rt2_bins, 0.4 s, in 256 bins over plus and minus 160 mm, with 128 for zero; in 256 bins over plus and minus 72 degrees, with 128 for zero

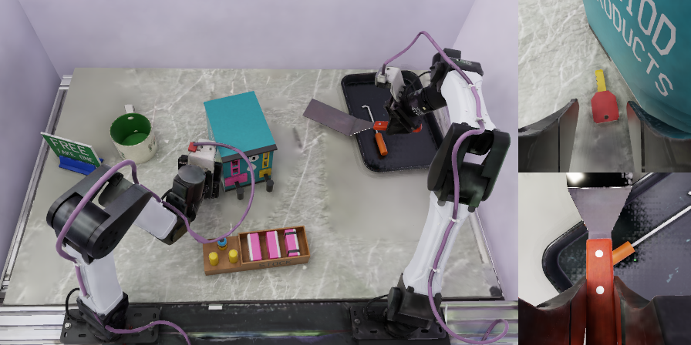R 461 -348 108, 24 53 -82, 89 -46 -3, 23. L 369 124 40, 91 -20 -37, -21 -98 0, 46. Camera -174 22 975, 50 -3 -87, -2 -100 3

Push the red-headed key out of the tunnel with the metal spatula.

0 130 86 125 128 130 84 255 128 128 128 128 128 128 127
